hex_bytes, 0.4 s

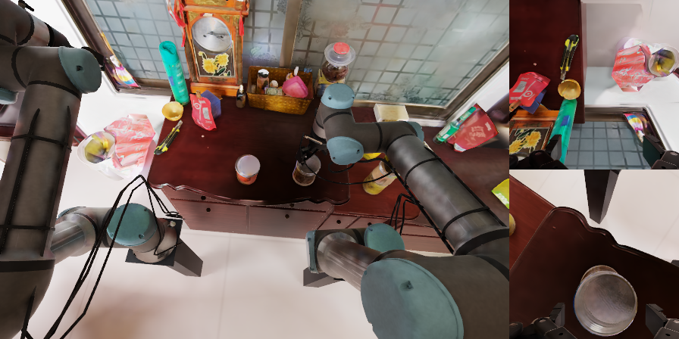R 219 805 462, 0 100 0, -88 0 -48, 87. L -447 530 588, 4 87 48, -100 0 8, 87. Camera 957, 2 89 46, 100 -2 0

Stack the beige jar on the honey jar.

80C7F780D800800800000800800800800800800000
